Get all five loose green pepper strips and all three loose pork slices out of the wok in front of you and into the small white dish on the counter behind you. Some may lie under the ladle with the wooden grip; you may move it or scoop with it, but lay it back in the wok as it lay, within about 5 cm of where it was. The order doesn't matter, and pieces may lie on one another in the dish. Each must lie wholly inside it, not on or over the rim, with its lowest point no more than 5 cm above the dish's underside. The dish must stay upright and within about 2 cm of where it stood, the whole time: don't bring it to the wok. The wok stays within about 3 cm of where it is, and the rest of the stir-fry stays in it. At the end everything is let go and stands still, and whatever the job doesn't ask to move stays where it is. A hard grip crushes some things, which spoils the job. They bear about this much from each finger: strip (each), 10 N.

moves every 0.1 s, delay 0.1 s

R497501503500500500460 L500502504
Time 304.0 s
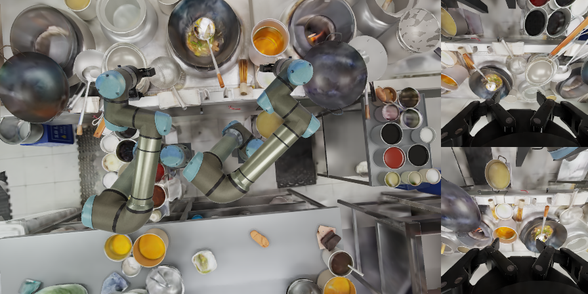C587 R573721349500588547400501497088 L425716343497586551400502491087

R495503506500500500460 L500505508499501499500
R485508517499499500460 L501514520498502498500
R478513526499498500467 L502520529498503497500
R465520539499497500483 L503526539498504496500
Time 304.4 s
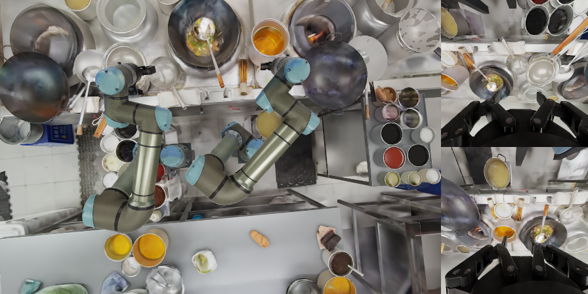C587 R569723354499588547400501496045 L426720349500587550400503493087

R459525546499497500490 L503528541497505496500
R452530553498497500500 L502529543497505496500
R451532555498497500500 L502528543497505496500
R451534556498497500500 L502528543498505496500
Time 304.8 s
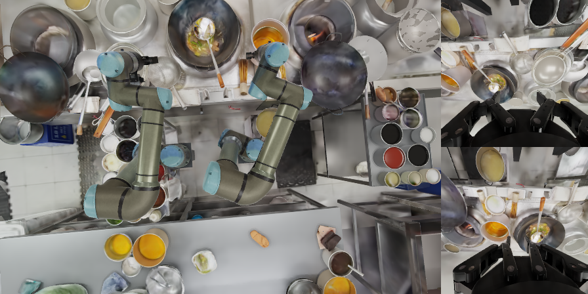C587 R553732372498589545400501492036 L427730364507588547400508499087

R451535555499496500500 L503528543497505496500
R452538554499496500500 L503528543498505495500
R452539553499496500500 L503527544497504495500
R453541553498497500500 L502528543498504495500
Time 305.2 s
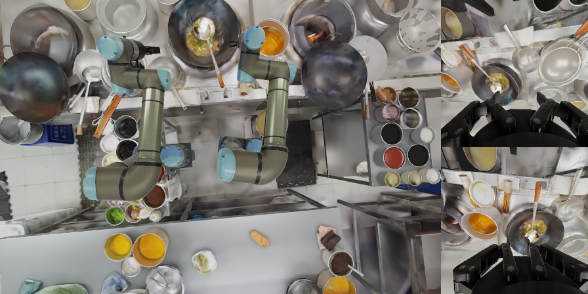C587 R535746392495590544401501487036 L428740380515589543401514505087

R453542552498497500500 L502527543498505496500
R454545551499496500500 L502528543498505496500
R455547550499496500500 L503528544498505496500
R457550548499496500500 L503528544498505495500
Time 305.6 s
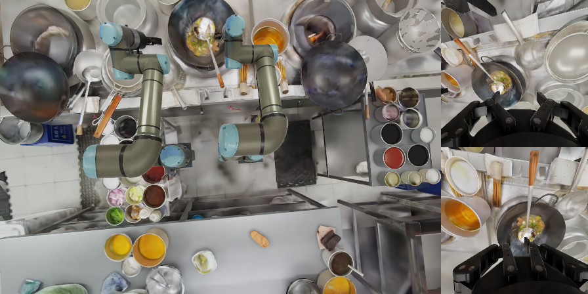C587 R521760409494590542401501483036 L429749394521589540402519510087

R457551547498497500500 L502528543498505495500
R459552545499496500500 L502526540498504495500
R461551543499496500500 L502525538498504496500
R469544535499497500500 L501518527499503497500
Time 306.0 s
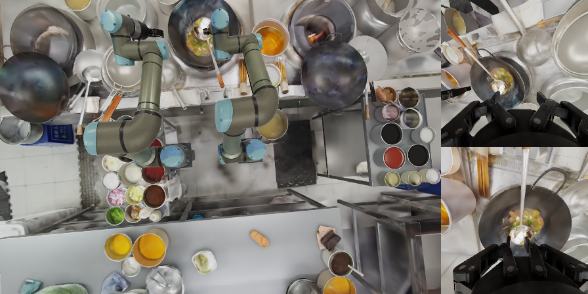C587 R504780428491591541403501478036 L431760411530588536405526515087

R474538528 L501512518
R484524517499499500500 L500505506
R490516511 L500502503
R497506504
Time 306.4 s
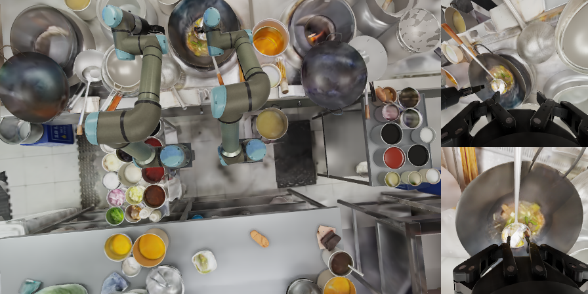C587 R497790436490591539403500476036 L431763415531588535405527517087

R498504502
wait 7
R500503499
R500505499498500500500
R501513496494500499500
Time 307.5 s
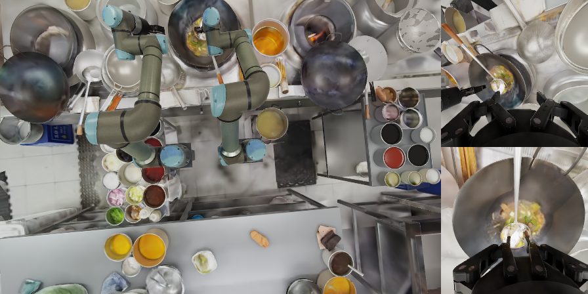C587 R496791436490592539403500476036 L431763415531588535405527517087

R502520495491500498500
R503528494489500497500
R503533494487499496500
R502536494487499496500
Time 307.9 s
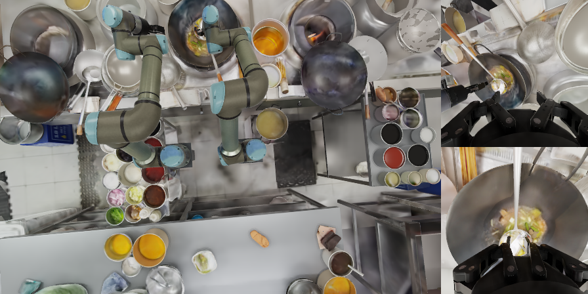C587 R497801434493596526403500476036 L431763415531588535405527517087

R501537495489500497500
R501537498493500498500
R501537500495500498500
R500532502497500499500
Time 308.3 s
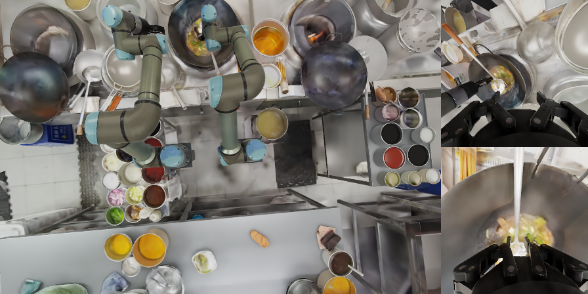C587 R497813433496599516403500475036 L431763415531588535405527517087

R500527503
R500517503
R500511502
R500505500500500500464
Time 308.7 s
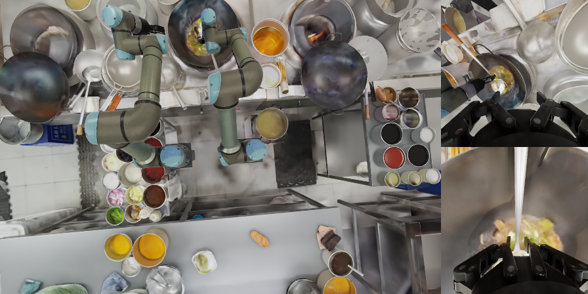C587 R497822434496599514403500475036 L431763415531588535405527517087

R500503500500500500464
R501501500500500500466
R501501499500500500483
R501501499500500500489
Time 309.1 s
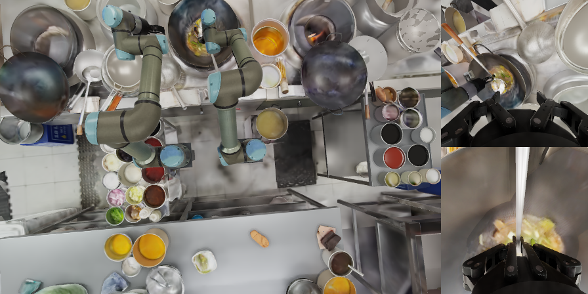C587 R497822434496599514403500475011 L431763415531588535405527517087

R500501499500500500489
R501496499499500500489
R501491499
R504475499
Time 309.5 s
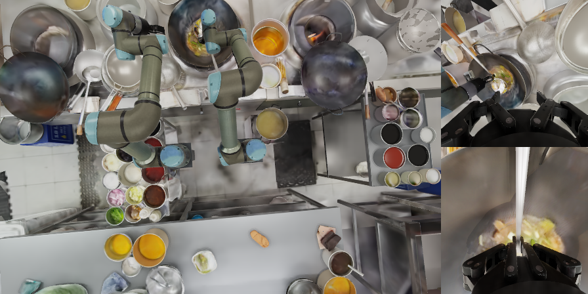C587 R497822433496599513403500475011 L431763415531588535405527517087

R507460500
R519444496502501500490 L504501503500501500460
R528439493501502500490 L507502505500502501460
R541439488501503500490 L520507514500505504460
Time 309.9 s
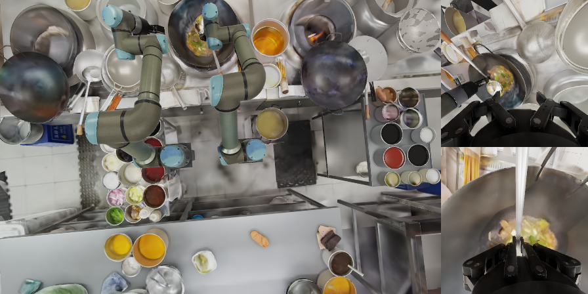C587 R503806431497599513403500476011 L432763416532588535405527518072

R546444486501504500490 L529511521500508507475
R554451483501505500490 L545518531500512510489
R557456483501506500490 L551522536500514511500
R563463482501507499490 L559526538500516512500
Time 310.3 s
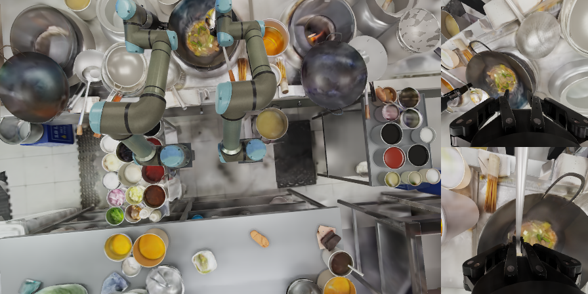C587 R522789425497599513402500482011 L446769426526591531406517530046

R564467481501507499490 L559528537500516512500
R567473480501508499490 L560530535500517511500
R567476480501508500490 L560531534500517510500
R567481480501508500490 L560533532500518509500
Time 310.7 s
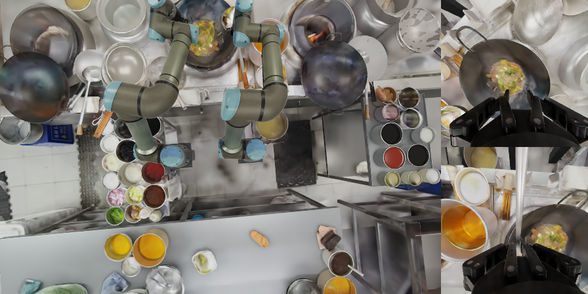C587 R542780418499599513400501491011 L465778437520594528412505547046

R566483481500508500490 L561535530500519509500
R558487483500507499490 L560536528500519508500
R549489486501506499490 L559536526500519507500
R531493491501503499490 L550532521500516505500
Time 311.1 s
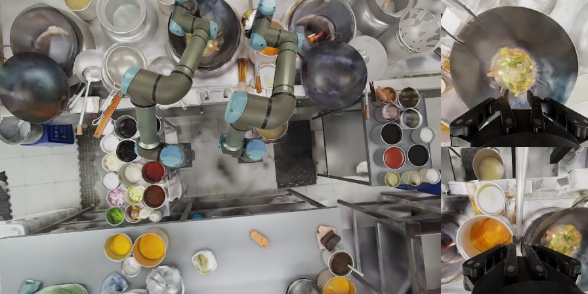C587 R565775411501599513400501500011 L487790448516596524425496566046

R520495495501502500490 L543529517500514505500
R507496498 L527519509500509503500
R504496499 L518512505500506502500
R500497500 L506505501
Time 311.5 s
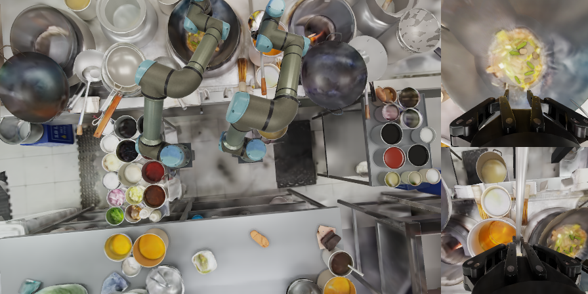C587 R572774409501599513400501503011 L501800454514597521437492577046

R500497500 L504502501
R500497500
R500498501
hold
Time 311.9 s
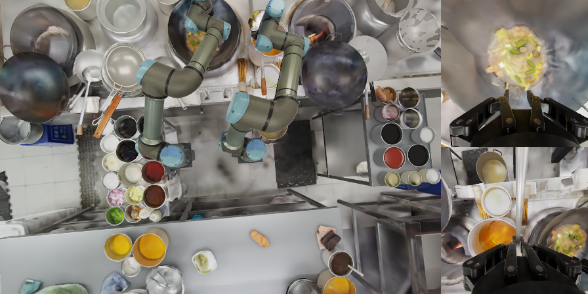C587 R572774409501599514400501503011 L502800454515597521438492578046

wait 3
L500501500500502500500
L500502500499503501500
L500505501499508502500
L499508502499511502500
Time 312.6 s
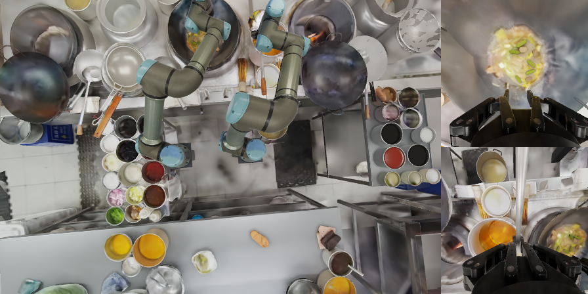C587 R572774409501599514400501503011 L502801454514597520441492581046

L499513503500518503500
L498515503500521503500
L498517503500524504500
L497518503499525504500
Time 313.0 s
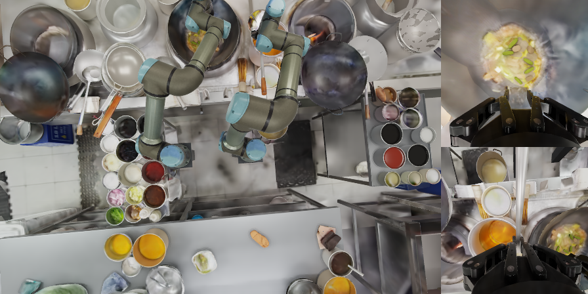C587 R572774409502599514400501503011 L502806455515598516464490593046

L498519504499526504500
L498520504499526503500
L499522504499526502500
L498523503499526502500
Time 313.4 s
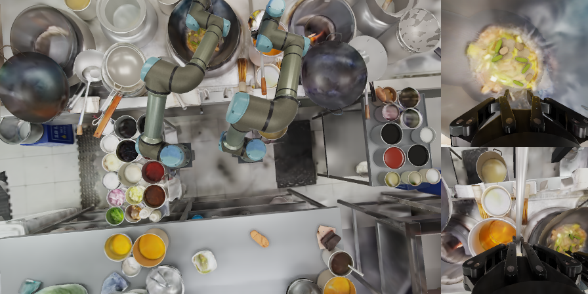C587 R572774409501599514400501503011 L502813456515598510497491600046

L499526504500525502500
L499528503500524501500
L501530503500518501500
L502530503499512500500
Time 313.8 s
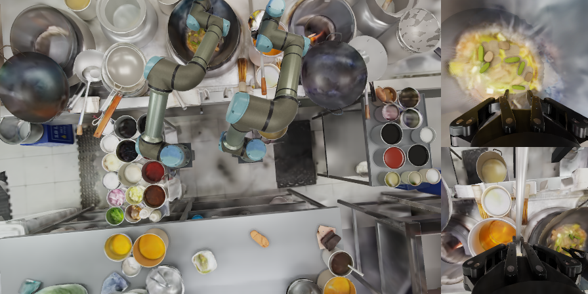C587 R572774409501599514400501503011 L502823457516599505527491596046

L502523502500504500500
L502514501
L500506500
L501502500
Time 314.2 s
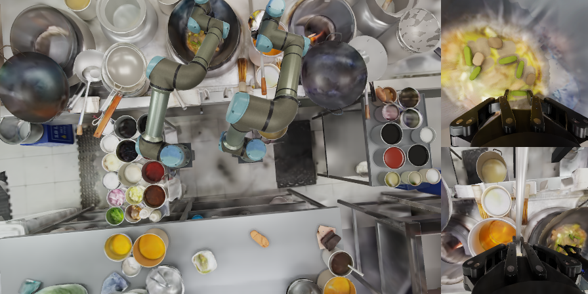C587 R572774409501599514400501503011 L503830458516599504531491595046

L500502500500500500490
L500501500500500500490
L500501500500500500491
hold
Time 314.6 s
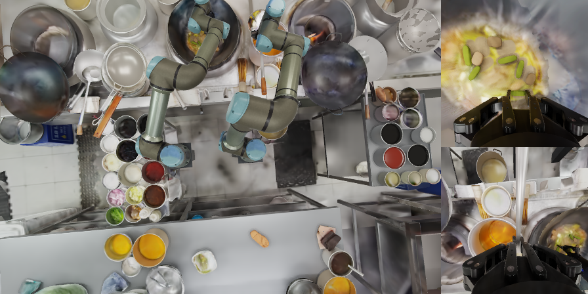C587 R572774409501599514400501503011 L503830458516599504531491595036

L499496500
L498491499
L494475496500497502500
L491460494500495503500
L486444488501489506500
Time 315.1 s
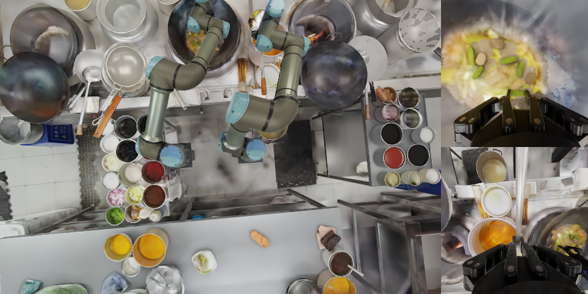C587 R572774409501599514400501503011 L501824456514599504528492596036

L484437483502486508500
L483440482503484509500
L485448484502486508500
L491467489502490505500
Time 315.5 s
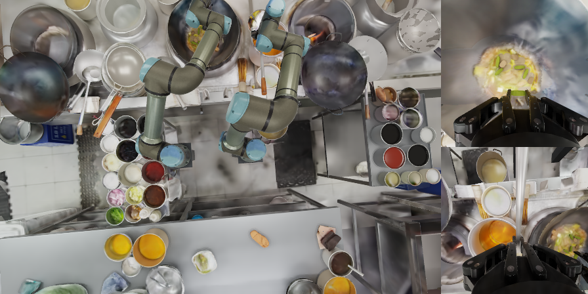C587 R572774409501599514400501503011 L495804451503600508511492599036

L495477493501494503500
L498491497
L499494499
L500496500
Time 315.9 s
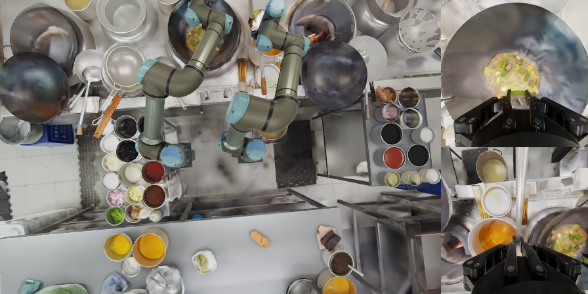C587 R572774409501599514400501503011 L494799449499600508506492599036

L500496500
L500496500
L500497500
L500498500
hold
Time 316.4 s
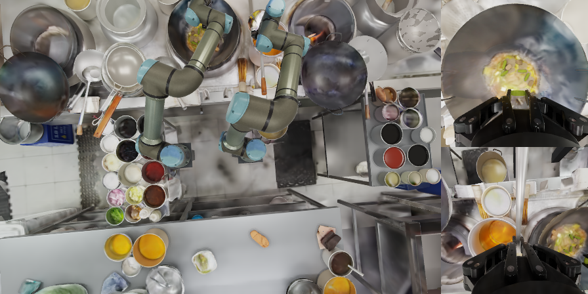C587 R572774409501599514400501503011 L494798449499600509506491599036

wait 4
L498496498500499500500
L496492495500498500500
L485484484500494500500
L475478474500491500500
L458474457500486499500
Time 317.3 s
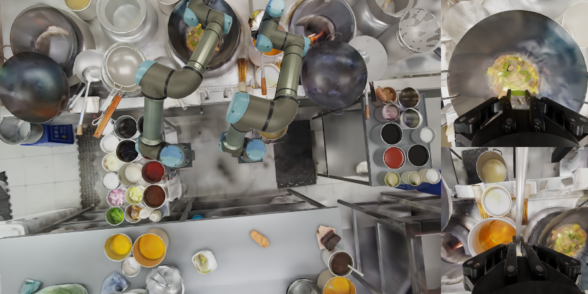C587 R572774409501599514400501503011 L489793444499600509500491600036

L449474447500484498500
L440478436499481498500
L438482433499480498500
R498500499 L437486430499479498500
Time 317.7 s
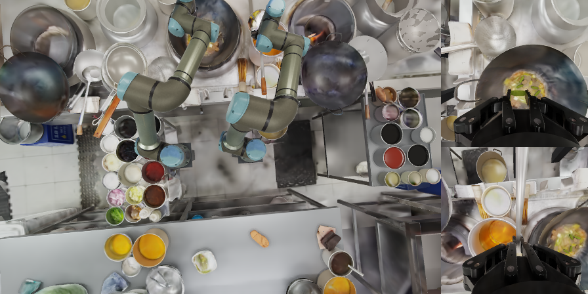C587 R572774409501599514400501503011 L469785422499600508478492597036

R496500500 L437489430499480498500
R488501500499501499490 L437492429499480498500
R481501500498501498490 L437493429499480499500
R470503500497501498490 L437495428499479499500
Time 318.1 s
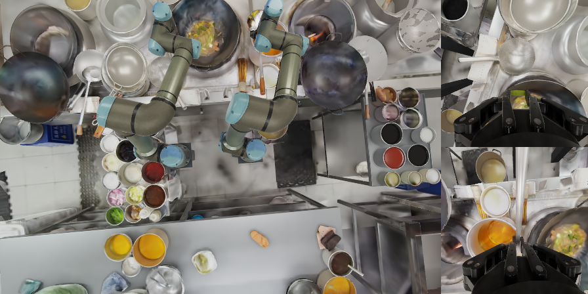C587 R568774409503599513400502504011 L445781396499600506454494588036

R465503500497501498490 L438495429498479499500
R459505500496502498490 L438497428498479498500
R458505500496502497490 L439497427498479498500
R457507500496502497490 L439499426499479499500
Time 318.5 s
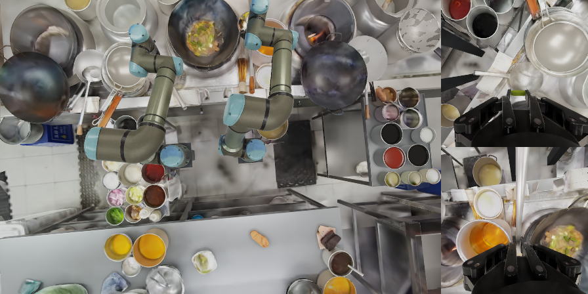C587 R554776410505600508400505505011 L422780370500600504432497573036

R458508500496501497490 L440499426499478499500
R458510501496501498490 L441500425499478499500
R458511501496501498490 L442499424499477499500
R459513501497502497490 L444500423499477499500
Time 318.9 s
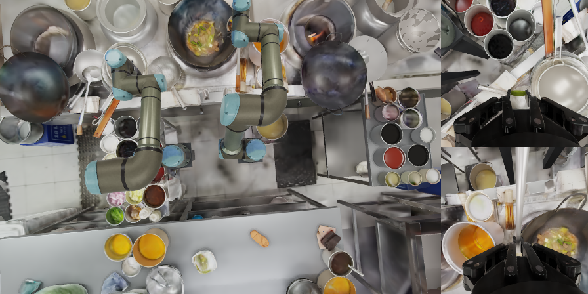C587 R538779410508600503401508506011 L400779343500600503414498552036

R460514501497502497490 L445500422499476499500
R461518501497501498490 L447501421498475499500
R462520501497501498490 L449500419498474500500
R465525501497501498490 L452500417499472500500
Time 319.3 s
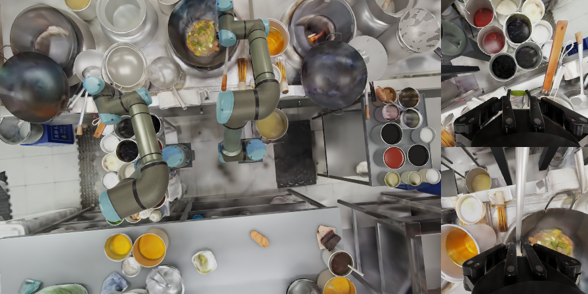C587 R524785411511599499401511507011 L380779315500600501403500523036

R467528501498501498490 L455500415499471500500
R473533502 L460501413499469499500
R477536502 L464501412499469499500
R484540502 L472501409500467500500
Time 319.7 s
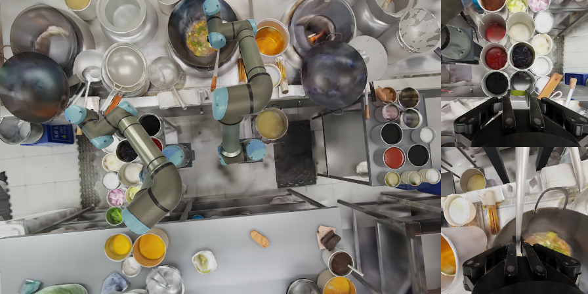C587 R513796412513599498401513508011 L364779283500600500401500484036

R486542500 L478501408500465500500
R490542500 L488500406500463500500
R493541500 L493500405500463500500
R497535500 L504500405500463500500
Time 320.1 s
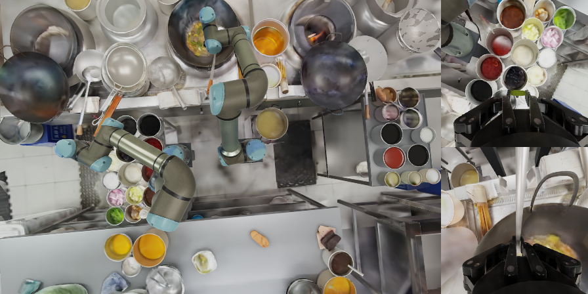C587 R509809412513599497401513508011 L358779254500600500415500448036

R499529499 L511501405500462500500
R499519499 L521501408500463500500
R500512499 L528501409500464500500
R500505499499500500516 L536500412500465500500
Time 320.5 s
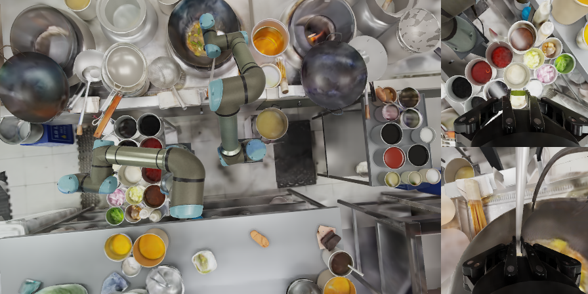C587 R508819412513599497401513508011 L364779215500600500453500412036

R500503499499500500516 L541500413500466499500
R500502499499500500516 L547500417500468500500
R500501500500500500507 L550501419500469500500
L555501423500471500500
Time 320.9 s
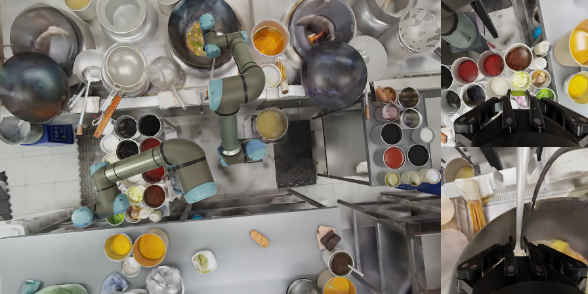C587 R508820412513599497401513508027 L380779184500600500493499400036

L557501424501472500500
R500497499 L561500427500473500500
R500492499 L562501428500474500500
R497476501 L564501430500475500500
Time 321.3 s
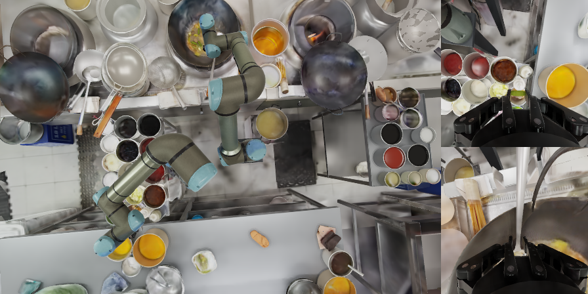C587 R508819412513599496401513508027 L399779160500600500524500403036

R494460504 L566502430501476500500
R484449514502490504500 L567502432500476500500
R476448523503481508500 L568503432500477500500
R466460537505467513500 L569506434499477500500
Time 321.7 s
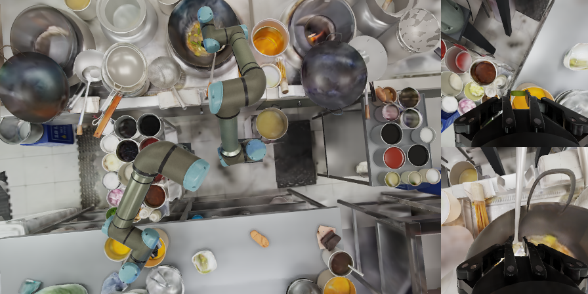C587 R504804416509600499400509497027 L425779131500600500556500417036

R461474544507460514500 L569507434499477501500
R457492550510454513509 L569510435498477501500
R456502550511455511509 L570512435498478501500
R456511550513456508508 L570518437497478502500
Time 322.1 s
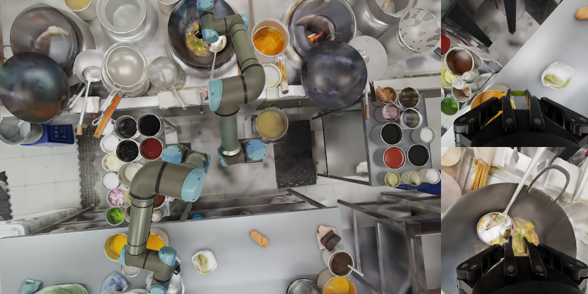C587 R489799433490599510416497447036 L450782107500600497577499436036

R455514549514457506500 L570522438496479503500
R461517542513463503500 L566531442494480504500
R466516536511468502500 L562537445493481504500
R479512523508480501500 L548540458492484504500
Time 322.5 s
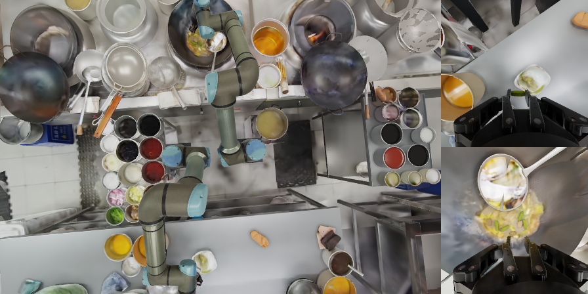C587 R475804449478596518451505413036 L474791085497599490591499458036

R486507515505487501500 L536539468492488505500
R495503505502496500500 L520529483494493504500
R497501502 L512522491497496503500
L504510498
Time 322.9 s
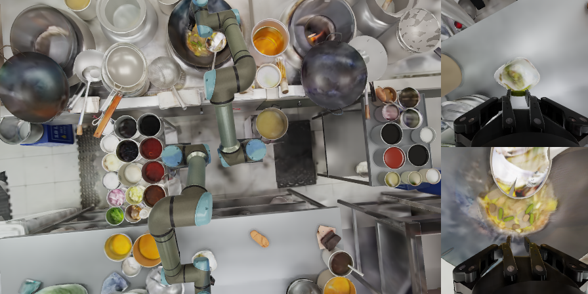C587 R471806453476595519460508409036 L484801076494598481595500469036

L502507500
L501503501
L501503501
L501502500
L500502500
hold
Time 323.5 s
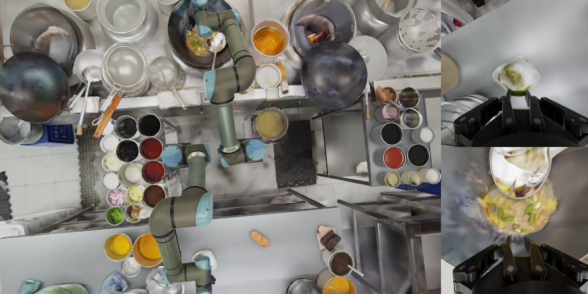C587 R471806453476595519460508409036 L484803076493598481595500469036

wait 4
R500502501 L500502501501500499500
R501504501 L500504501
R501510501499499498500 L501511502505500498500
R502518501499499497500 L501517502508501497500
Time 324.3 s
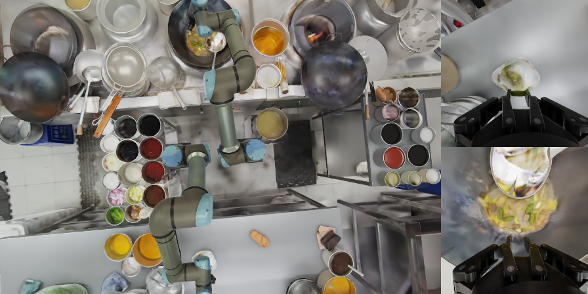C587 R471806453476595520460509409036 L484804076494598482595500469036

R502525502498499496500 L501525503511501496500
R502527502498500496500 L500529504510501496500
R501529502498499496500 L500533504508501497500
R500528502499499497500 L500533503507501498500
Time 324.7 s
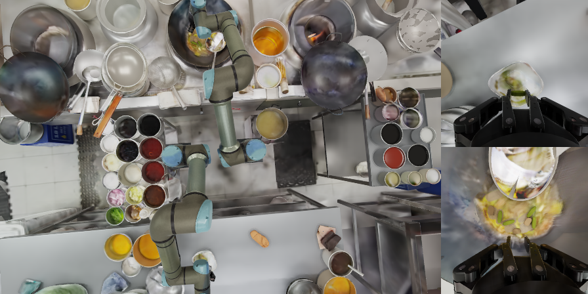C587 R472813454480596518461509408036 L485813077498600494595500469036

R499528503 L500533501505501499500
R498527503499500498500 L500532500503500499500
R497525503 L500529500
R497523503 L499525501
